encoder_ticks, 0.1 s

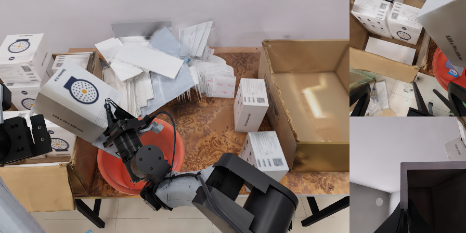R joints 54 112 54 82 23 113, 351 204 292, 81 46 37, 1 62 -79, 5. L joints 47 78 103 -88 14 25, 211 342 339, 48 17 -86, 34 -94 0, 98. Camera -9 51 720, 60 -1 -80, -1 -100 0
2666,3319,2661,2976,2307,3330,5,2588,2935,3225,1046,2204,2327,98

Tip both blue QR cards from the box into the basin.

2664,3340,2664,3014,2283,3354,0,2588,2935,3225,1046,2204,2327,98
